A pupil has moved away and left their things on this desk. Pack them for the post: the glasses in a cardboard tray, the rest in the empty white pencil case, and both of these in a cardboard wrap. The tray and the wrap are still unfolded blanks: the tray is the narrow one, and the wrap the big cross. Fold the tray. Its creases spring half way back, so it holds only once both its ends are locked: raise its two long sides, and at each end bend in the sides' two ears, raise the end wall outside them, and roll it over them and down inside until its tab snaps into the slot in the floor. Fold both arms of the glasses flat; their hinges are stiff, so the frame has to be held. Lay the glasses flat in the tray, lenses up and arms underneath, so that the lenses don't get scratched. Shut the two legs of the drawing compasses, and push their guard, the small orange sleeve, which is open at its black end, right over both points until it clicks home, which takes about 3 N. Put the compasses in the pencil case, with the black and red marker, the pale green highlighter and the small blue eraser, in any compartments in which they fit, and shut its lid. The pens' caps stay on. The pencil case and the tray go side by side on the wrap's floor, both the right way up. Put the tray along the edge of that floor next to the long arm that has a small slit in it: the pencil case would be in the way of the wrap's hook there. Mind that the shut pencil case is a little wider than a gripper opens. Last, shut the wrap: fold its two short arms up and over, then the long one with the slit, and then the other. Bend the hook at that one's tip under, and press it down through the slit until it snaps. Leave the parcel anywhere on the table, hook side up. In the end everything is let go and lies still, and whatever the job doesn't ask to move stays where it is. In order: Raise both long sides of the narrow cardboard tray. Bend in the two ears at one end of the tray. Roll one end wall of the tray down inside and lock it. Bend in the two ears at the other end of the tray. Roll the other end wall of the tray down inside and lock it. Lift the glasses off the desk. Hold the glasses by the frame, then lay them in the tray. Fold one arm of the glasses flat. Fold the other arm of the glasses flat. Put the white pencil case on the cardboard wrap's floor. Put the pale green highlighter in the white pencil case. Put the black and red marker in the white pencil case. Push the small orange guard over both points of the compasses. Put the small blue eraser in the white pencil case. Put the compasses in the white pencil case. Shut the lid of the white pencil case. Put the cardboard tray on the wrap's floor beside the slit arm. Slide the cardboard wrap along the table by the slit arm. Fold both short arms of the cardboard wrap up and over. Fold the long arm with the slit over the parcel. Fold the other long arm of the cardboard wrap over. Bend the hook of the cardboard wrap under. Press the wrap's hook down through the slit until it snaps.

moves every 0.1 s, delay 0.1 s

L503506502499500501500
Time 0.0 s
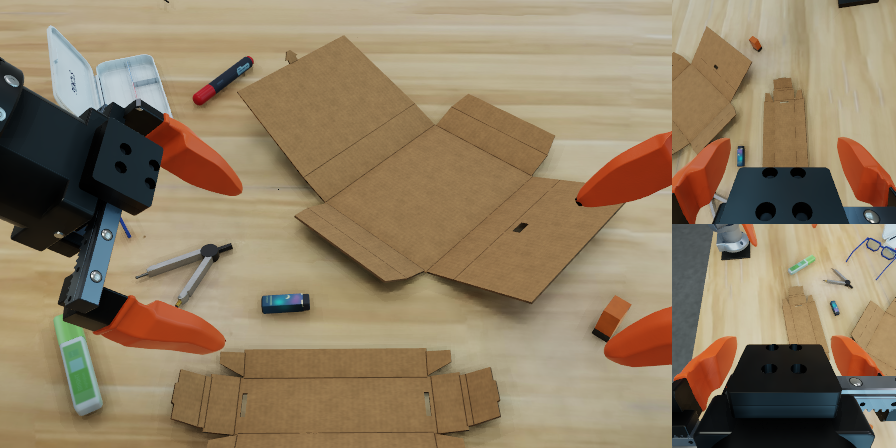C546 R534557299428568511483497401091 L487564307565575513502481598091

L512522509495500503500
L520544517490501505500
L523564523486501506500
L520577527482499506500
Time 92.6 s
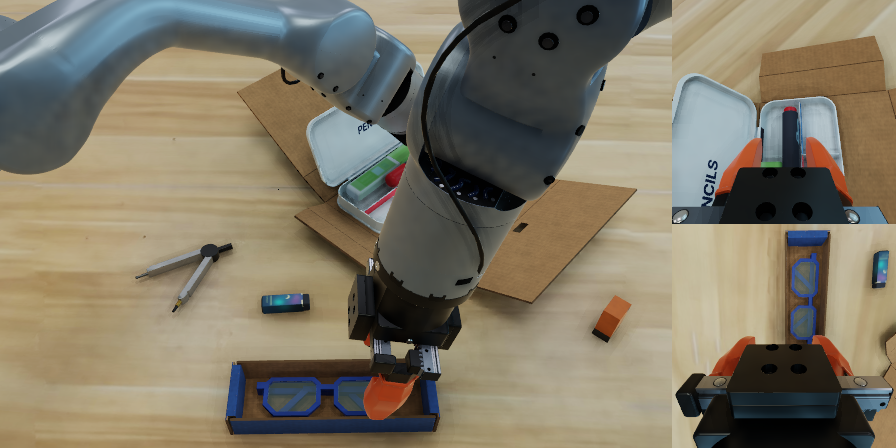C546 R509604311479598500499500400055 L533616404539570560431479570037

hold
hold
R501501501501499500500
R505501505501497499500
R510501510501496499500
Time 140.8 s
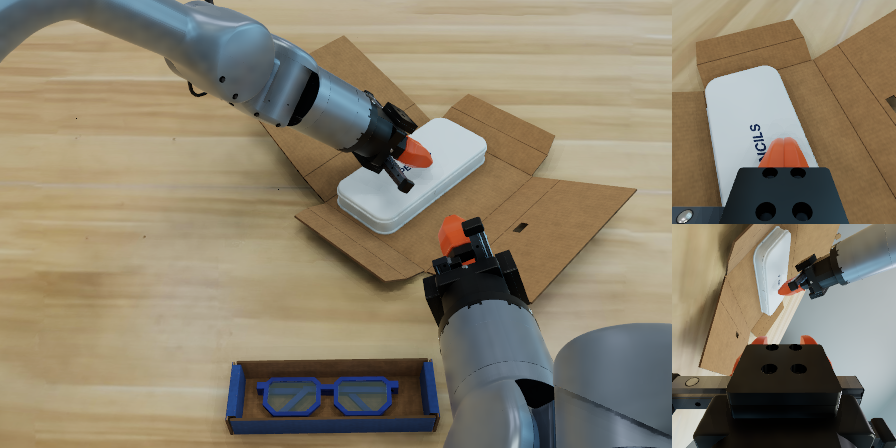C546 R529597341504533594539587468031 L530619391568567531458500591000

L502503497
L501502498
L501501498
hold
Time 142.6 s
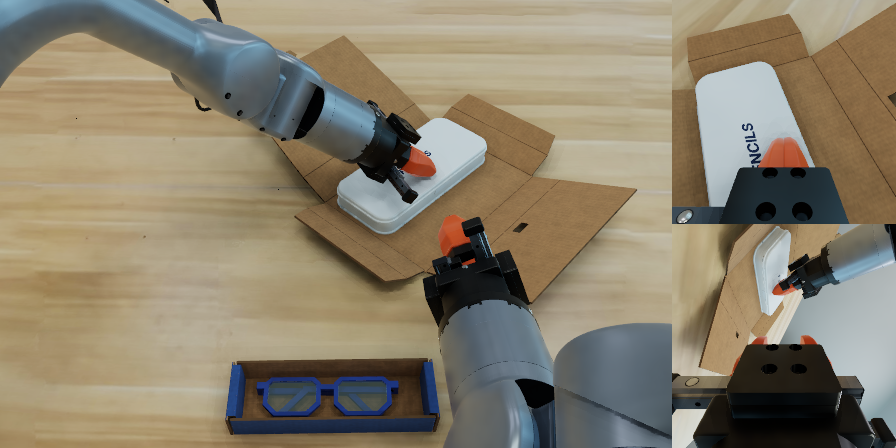C546 R529597341504533594539587468031 L531622391568566532458499591000

L498505499
L498505499
L498504499
L498505499
L498505499
R500477500500500500485 L498485499
R500455500500500500485 L498465499
R499466500501500502492 L501469502
R499489500 L502486502
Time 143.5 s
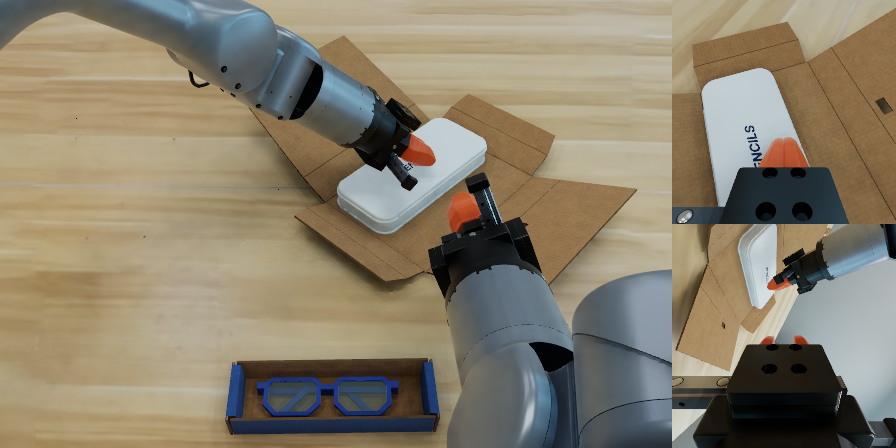C546 R529585341504533594538587469017 L531613390568567531458500591000

hold
hold
L500500497
L502500489499498501500
L504500478498496502500
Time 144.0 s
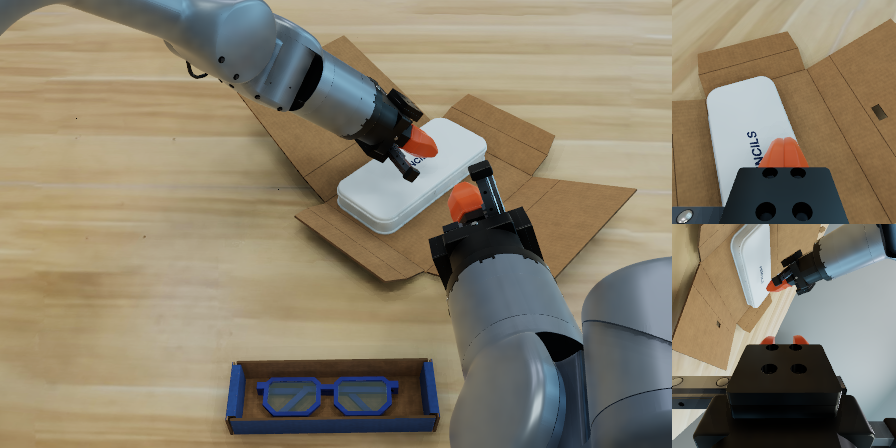C546 R529585341504532595538587469017 L530614389566568532457500590000

L506499466498495503500
L504499456498494504500
L501498448498493504500
L496498441499492503500
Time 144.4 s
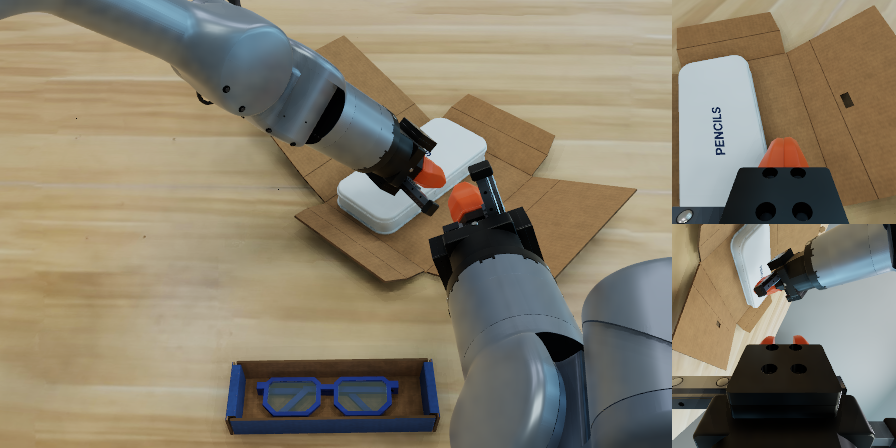C546 R529585341504532595538587469017 L531615375560572535449501586000

L490497437500491503500
L483496435500490503500
L476494437502489502500
L468493440503489500500
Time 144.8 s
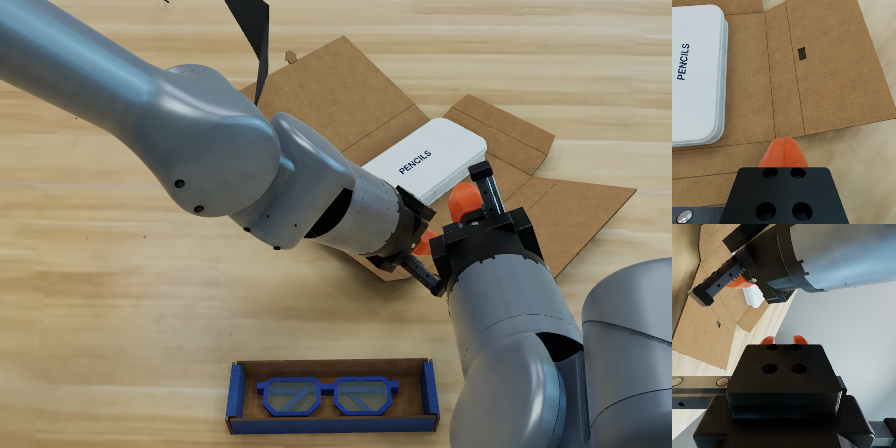C546 R529585341504532595538587469017 L523614348548574546433498574000

L462491443504490499500
L457490449505491498500
L455489456506492496500
L454489464506492495500
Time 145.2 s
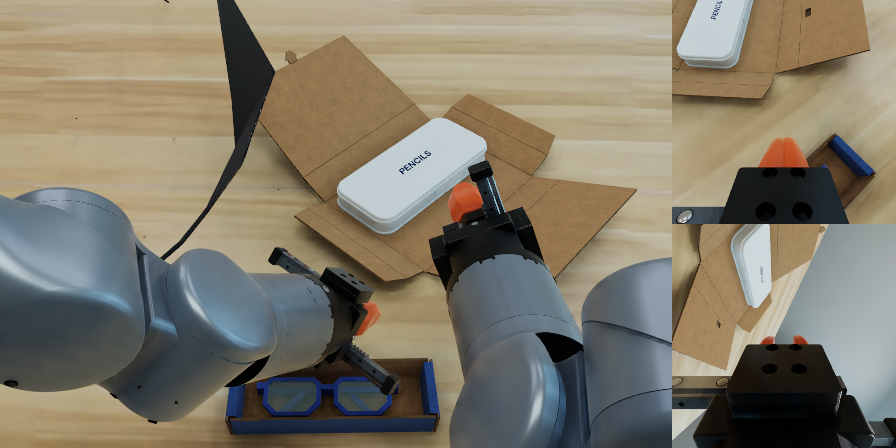C546 R529585341504532595538587469017 L505610328542569559422495562000

L455489471506493494500
L459489478506495494500
L463491484505496495500
L470492489504497495500
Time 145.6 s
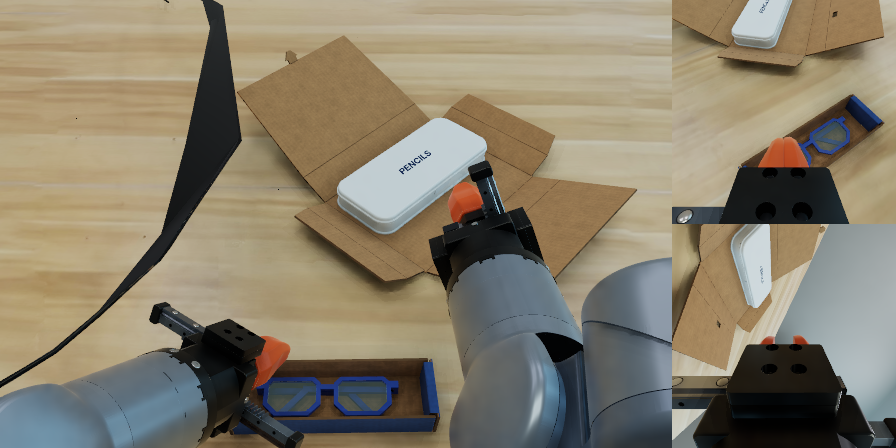C546 R529585341504532595538587469017 L487606319541560568415497553000

L479494493503498496500
L488496496502499497500
L496498498
hold
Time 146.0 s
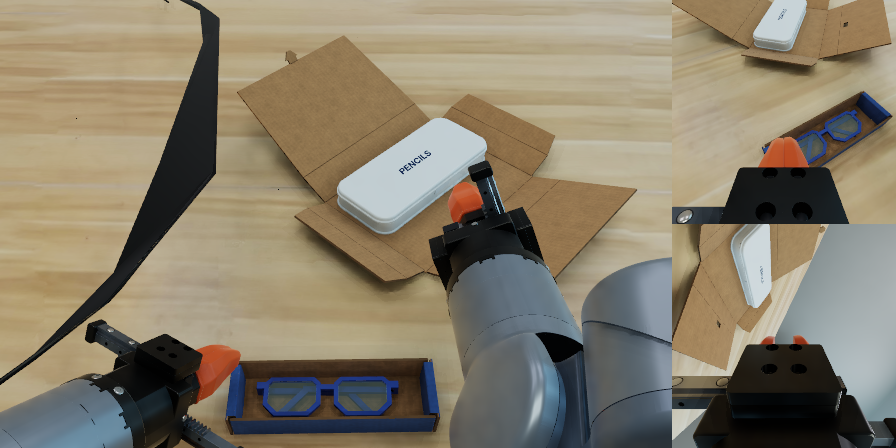C546 R529585341504532595538587469017 L481605317542556571414499551000

hold
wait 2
R499502500499500500500
R496507501496499501500
R492513503492499503500
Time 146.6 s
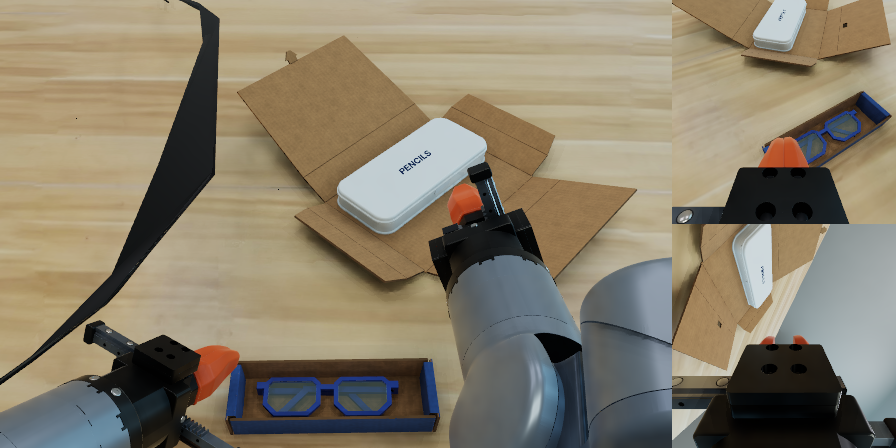C546 R529586341503534594539586468017 L481605317542556571414499551000

R489518504490500504500
R487523504487500504500
R484527503483500505500
R483529502481501506500
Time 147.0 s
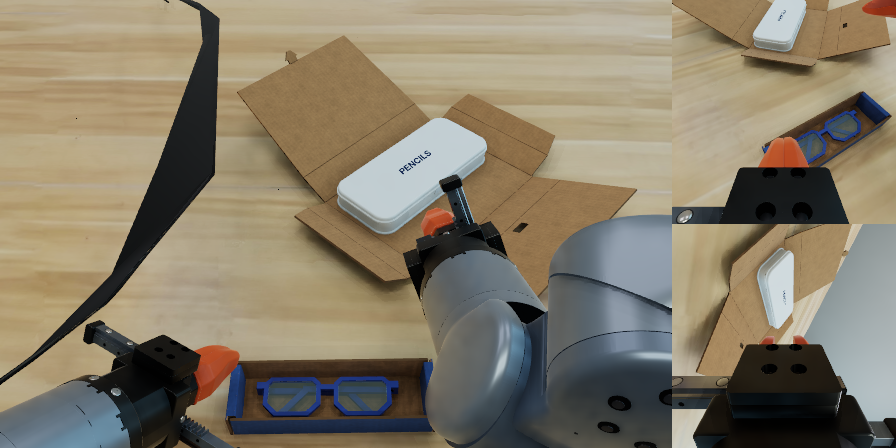C546 R522597342499553585534580450017 L481605317542556571414499551000

R483529499480502507500
R483529496478502508500
R482527494477503508500
R483524492477504508500
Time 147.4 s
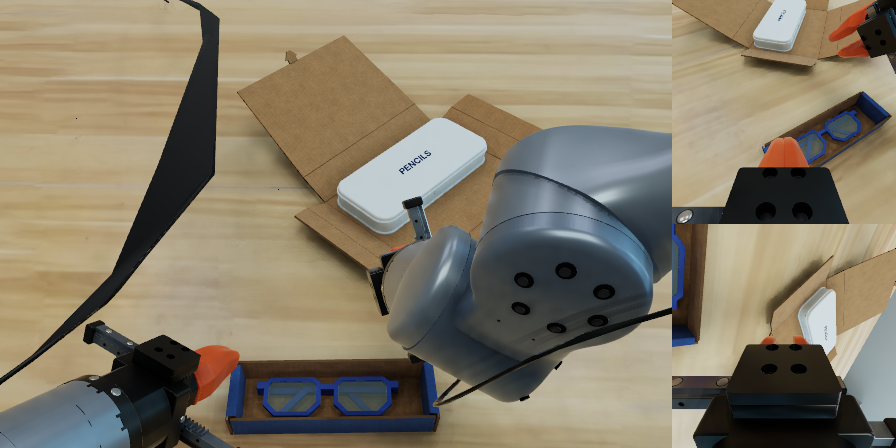C546 R515610339493577563525562426017 L481605317542556571414499551000

R483520490476505509500
R484516488476506509500
R484511488477506509500
R485506487479506509500
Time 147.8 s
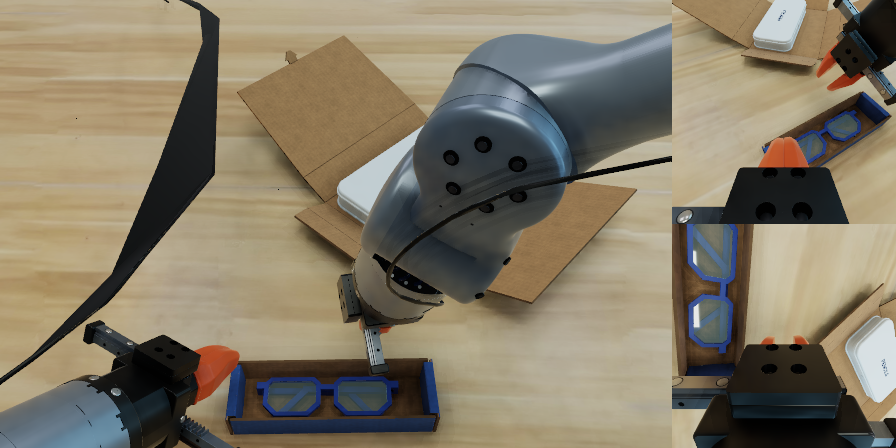C546 R507617333485593532513534407017 L481605317542556571414499551000

R487501488480506508500
R489498489482505507500
R490496492485505506500
R492496493488505505500
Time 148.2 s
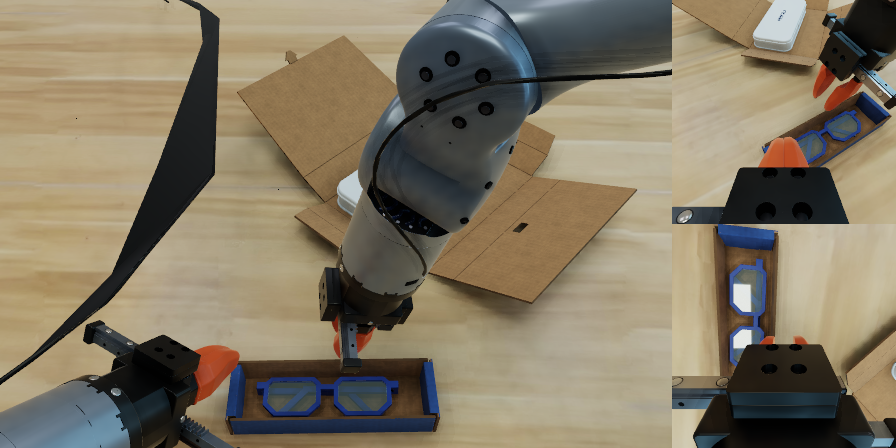C546 R503617327477597510504512401017 L481605317542556571414499551000

R494496496491504504500
R497497498494502503500
R499498501
hold
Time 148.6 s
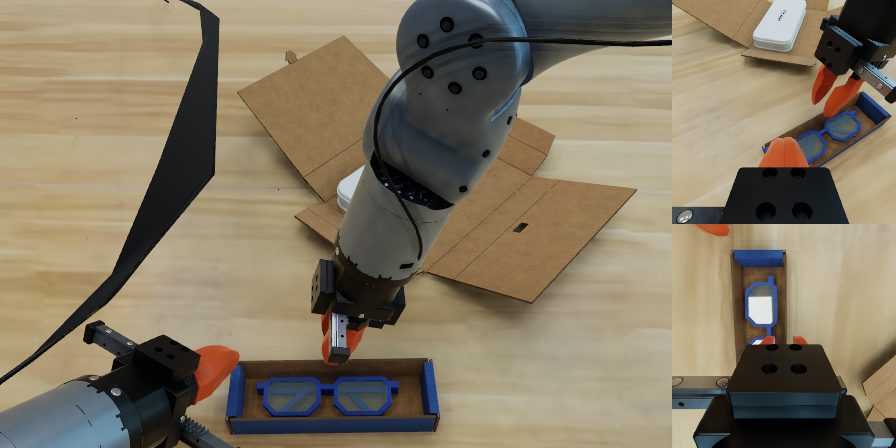C546 R500616325472596500500500400017 L481605317542556571414499551000

hold
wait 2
R500508500
R500516500
R501517499
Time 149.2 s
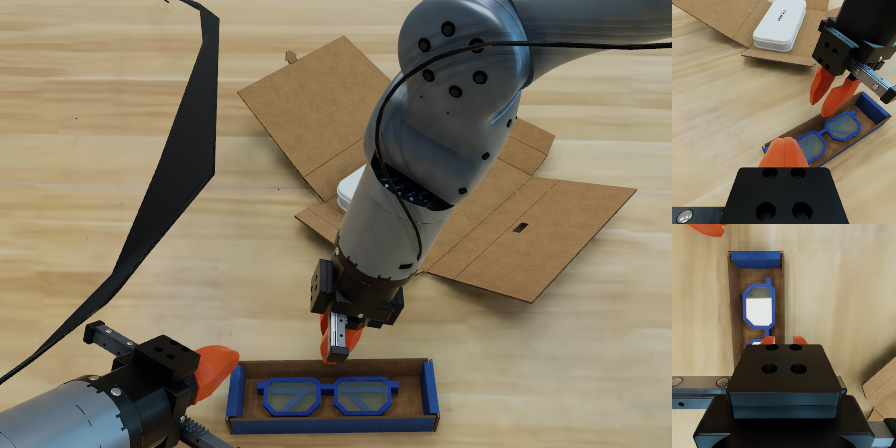C546 R500619326471596500500500400017 L481605317542556571414499551000

R501514499
R501509500
R501507499
R500503500500500500482
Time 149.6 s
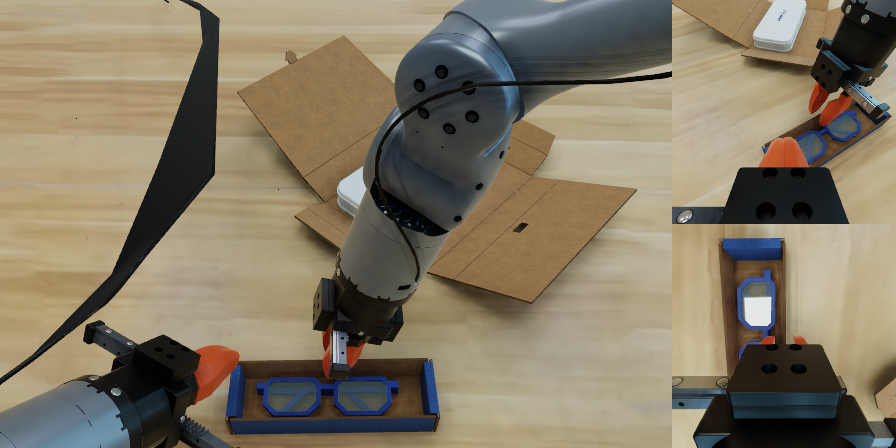C546 R500623326472596500500500400017 L481605317542556571414499551000

R500502499500500499482
R500500500500500500494
hold
hold
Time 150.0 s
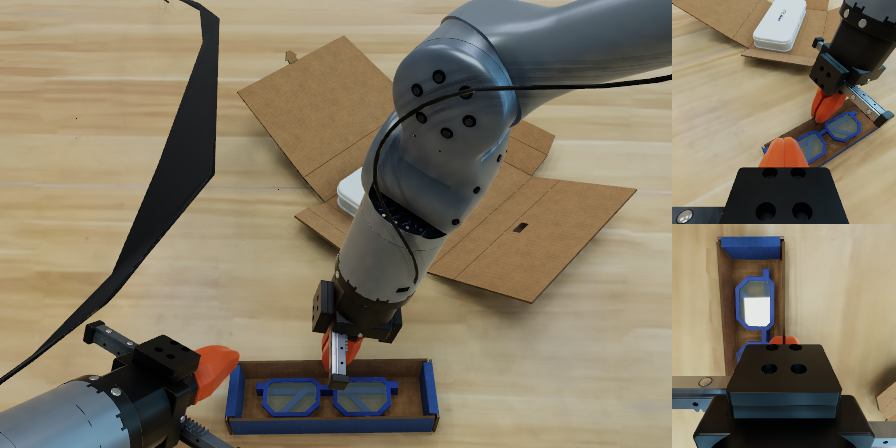C546 R500624326472596500500500400003 L481605317542556571414499551000

hold
R500490500
R500480500
R504461508
R510449515
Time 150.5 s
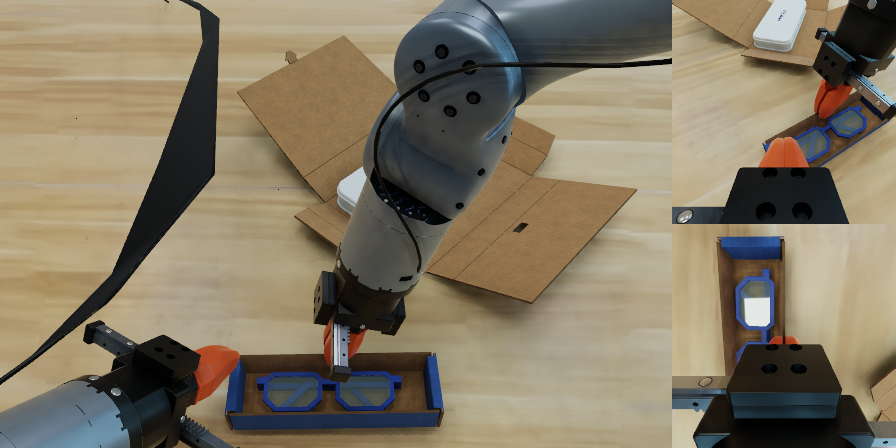C546 R502616326473596499500499400003 L481605317542556571414499551000

R505465513
R499488506
hold
hold
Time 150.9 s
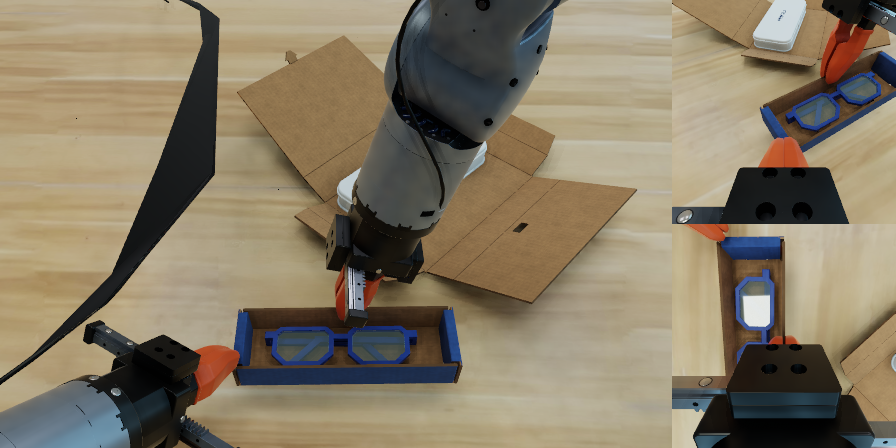C546 R503607329472596500500500400003 L481605317542556571414499551000

hold
R500499501
R501500503500503499498
R503500506499507498498
R504501509499510498498
R505502513499513498498
R507502515498516498498
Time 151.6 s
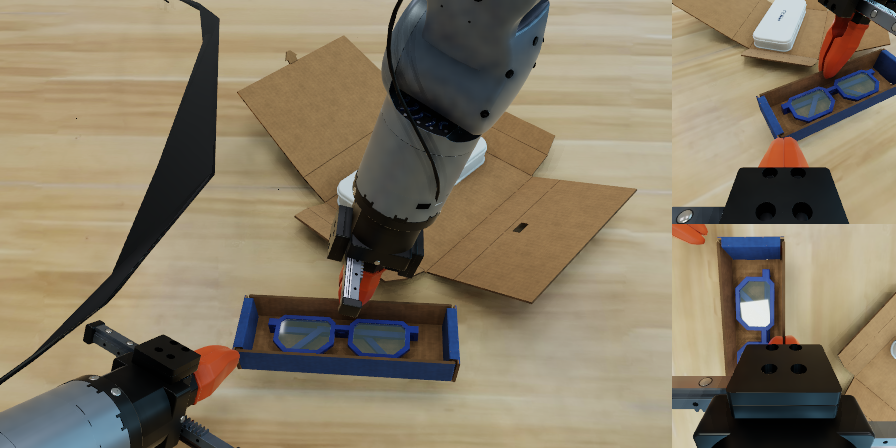C546 R505608332475597502485498401003 L481605317542556571414499551000

R508502518498518497498
R510502520498520497498
R511503521498523497498
R513503522499525497498
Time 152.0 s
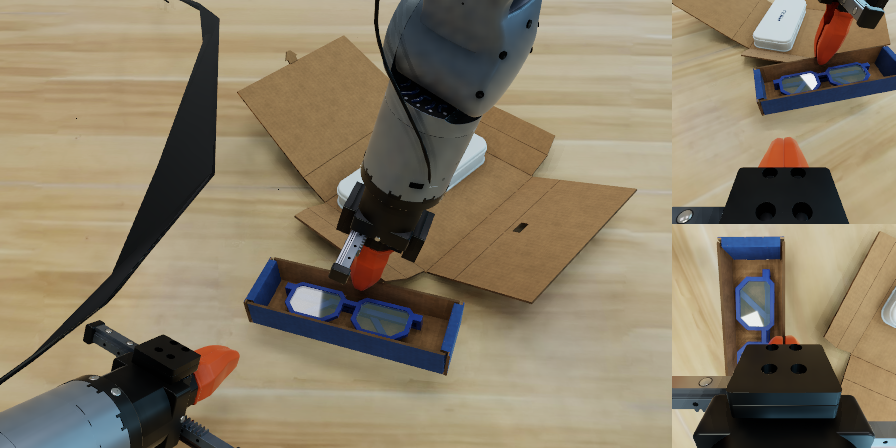C546 R509608340480598506456496410003 L481605317542556571414499551000

R514502523499526497498
R516502524499527497498
R516502525499528497498
R518503524499529497498
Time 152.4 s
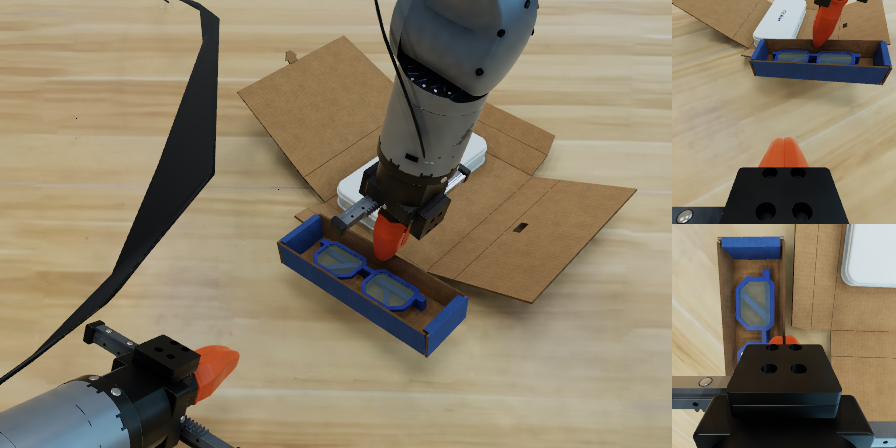C546 R515609349488599511423498436003 L481605317542556571414499551000

R518503525500530497498
R520502525501530498498
R520502524502530498498
R522501523502530498498
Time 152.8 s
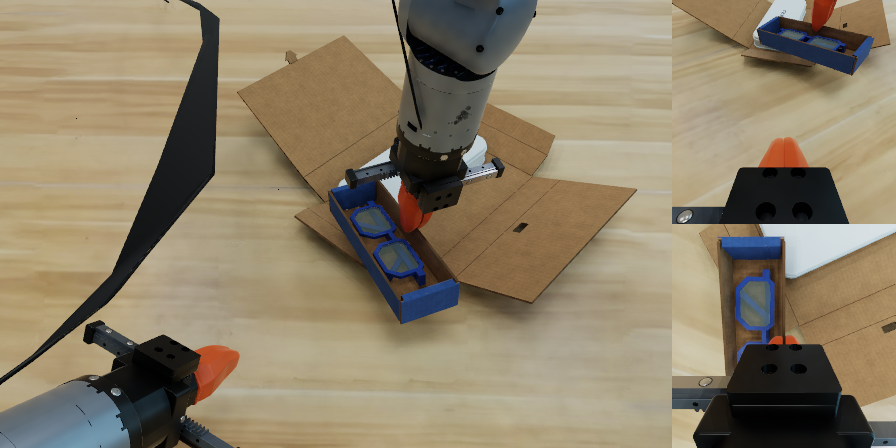C546 R522610357496599514404500471003 L481605317542556571414499551000

R521502522502529498498
R521501521502529498498
R521501519503527499498
R520501518504525499498
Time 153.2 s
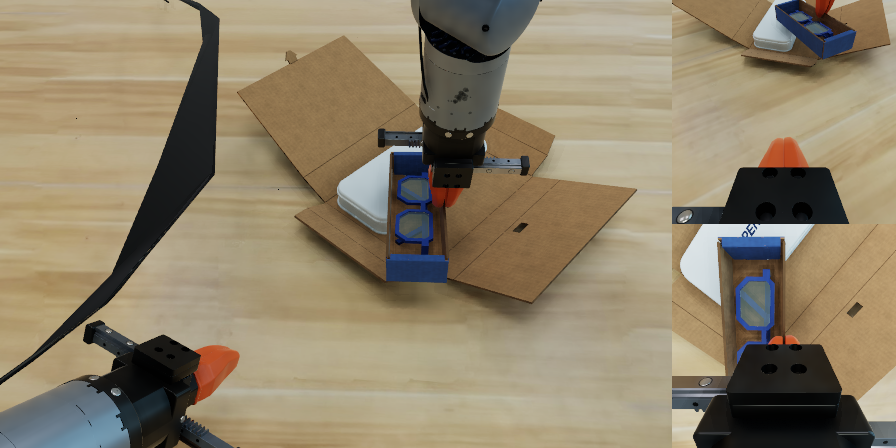C546 R532610366507598517402503519003 L481605317542556571414499551000

R520501517503525499498
R519501516503523499498
R518501514504521499498
R516501512504519499498
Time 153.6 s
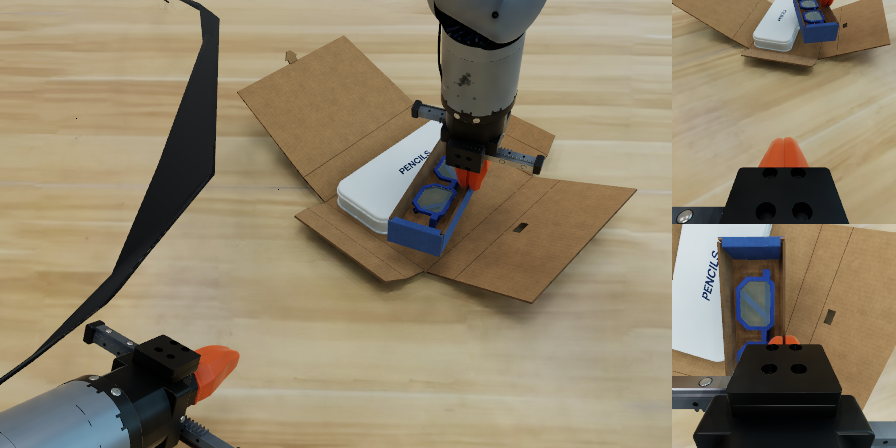C546 R540610372514597519415503552003 L481605317542556571414499551000

R514500510503516500498
R513500509503513500498
R511500507502511499498
R507500504501508499498
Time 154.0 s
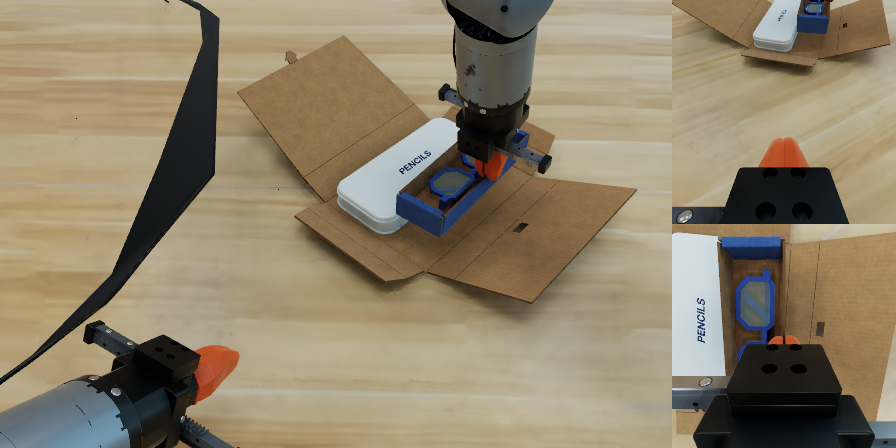C546 R545610376519596519427501568003 L481605317542556571414499551000

R504501504501504500498
R502500502
hold
hold
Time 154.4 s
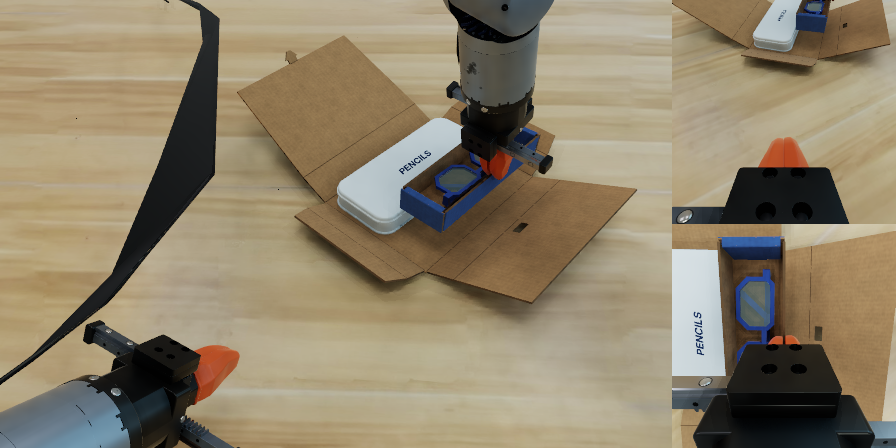C546 R546611376520596519429501571003 L481605317542556571414499551000

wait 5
R500511500
R500522500
R502529498
R501527499
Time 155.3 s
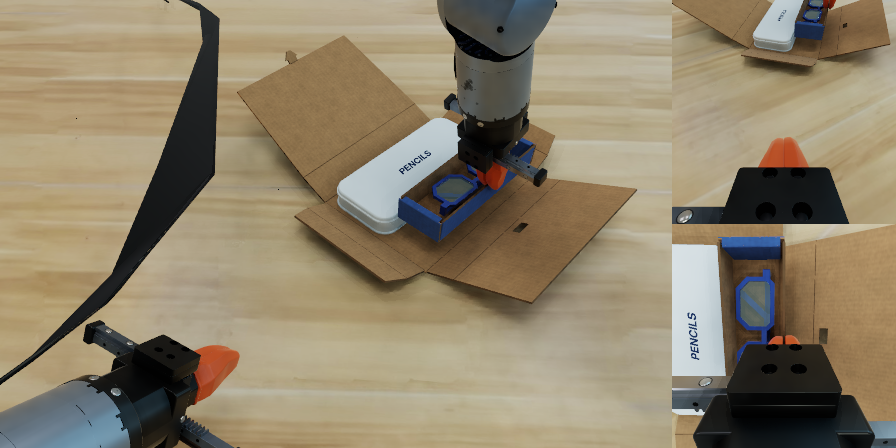C546 R546618377519596520430500571003 L481605317542556571414499551000

R501517498
R501508499
R500505500
R500503500500500500514
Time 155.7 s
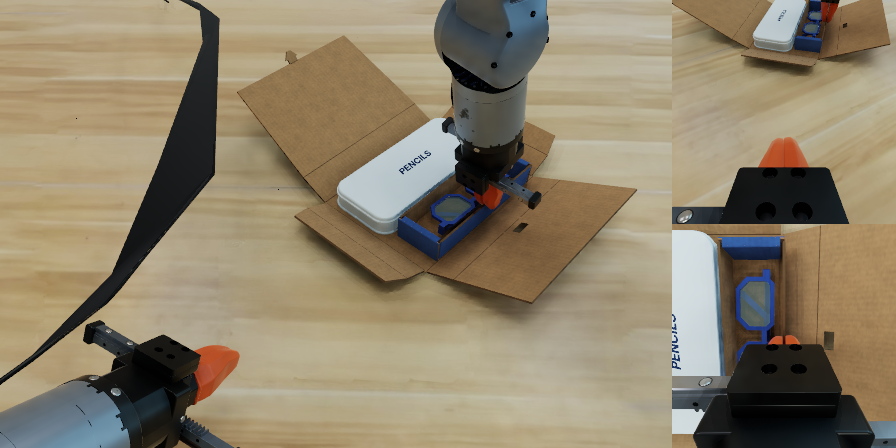C546 R546622377520596519430500571003 L481605317542556571414499551000

R500502500500500500512
R500501500500500500508
hold
hold
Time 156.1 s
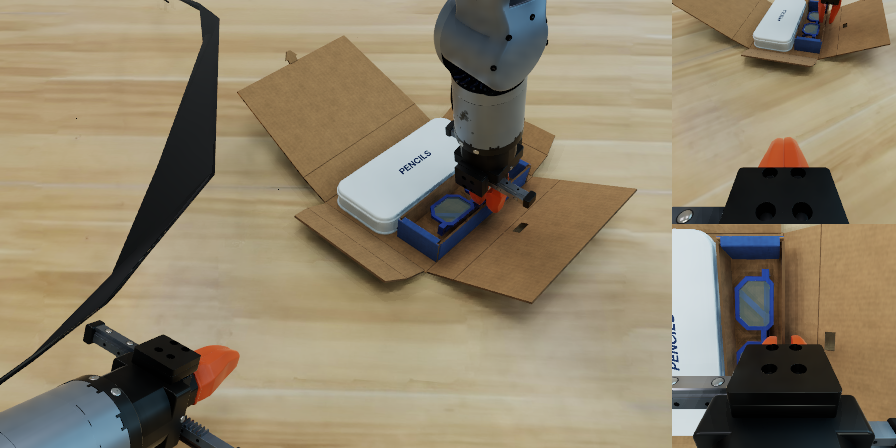C546 R546623377520596519430500571013 L481605317542556571414499551000

hold
R500493500
R500486500
R499479501
R499477501
R499486501
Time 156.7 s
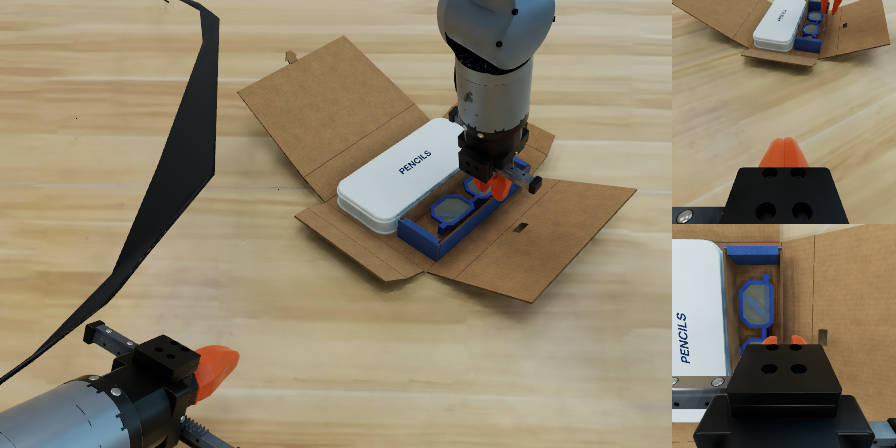C546 R546616376520596519430500571013 L481605317542556571414499551000

R499497501
hold
hold
hold
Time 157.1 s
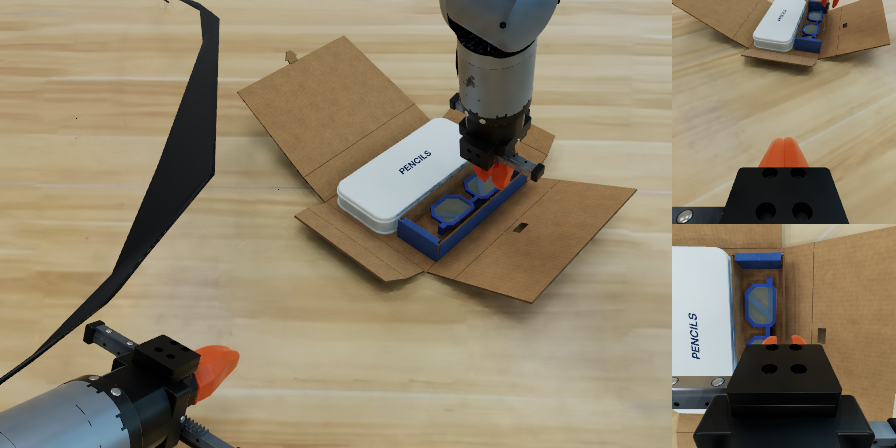C546 R546614377520596519430500571013 L481605317542556571414499551000

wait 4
R506495495501497507505
R512489491501494514505
R519481487501494516500
R519482488501495516500
R518483488501494516500
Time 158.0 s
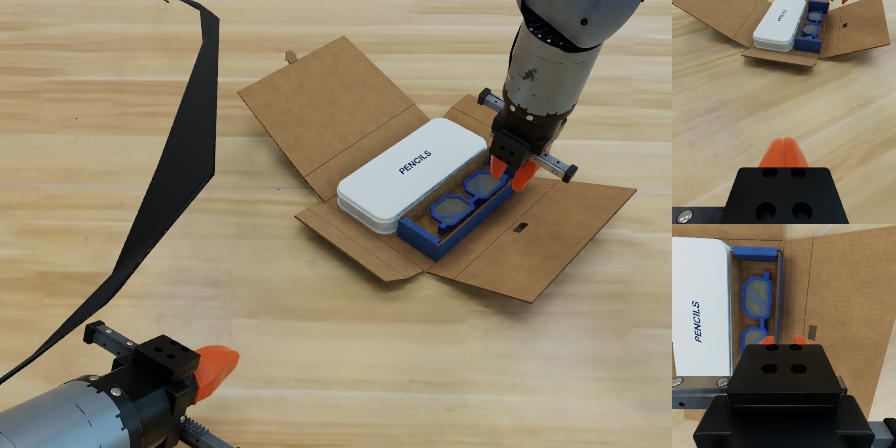C546 R549611373499598522425485564017 L481605317542556571414499551000

R518483489502494516500
R518483489502495516500
R518483490501495516500
R519485490501495516500
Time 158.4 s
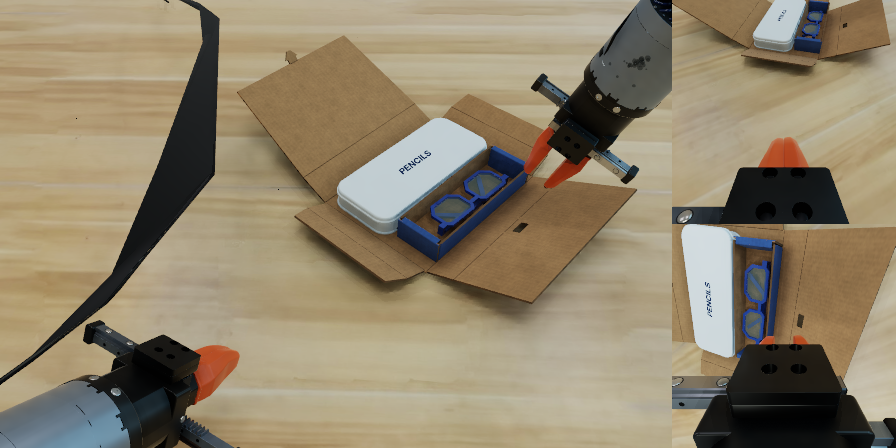C546 R556603368470593521425463555018 L481605317542556571414499551000

R518486490502495516500
R518490491502495516500
R517493492502494516500
R516498492501495516500
